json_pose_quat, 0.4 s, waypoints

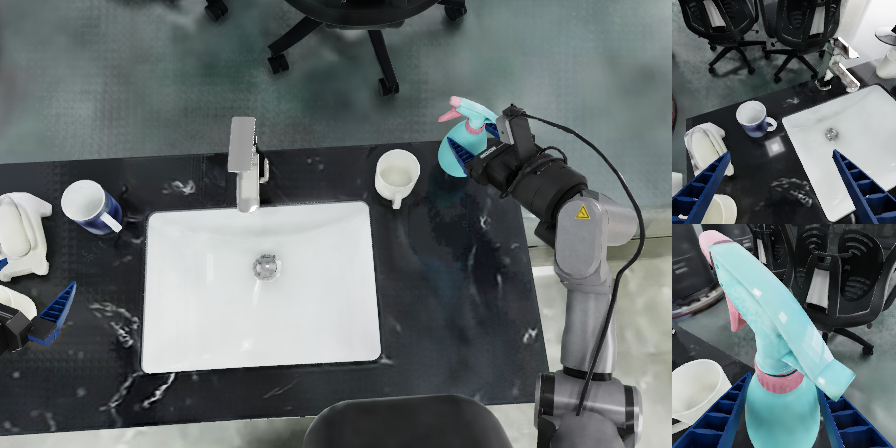R 589 -237 131, 77 48 -43, 53 -85 0, 59. L 340 419 258, 76 -30 -58, -37 -93 0, 101. Camera 143 17 1015, 32 -2 -95, -6 -100 0
{"right": {"position": [0.589, -0.237, 0.131], "rotation": [0.146, -0.813, -0.232, -0.514], "gripper": 0.059}, "left": {"position": [0.340, 0.419, 0.258], "rotation": [0.087, 0.873, -0.166, 0.451], "gripper": 0.101}}

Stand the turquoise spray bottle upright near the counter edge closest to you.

{"right": {"position": [0.490, -0.239, 0.154], "rotation": [0.170, -0.799, -0.275, -0.506], "gripper": 0.018}}
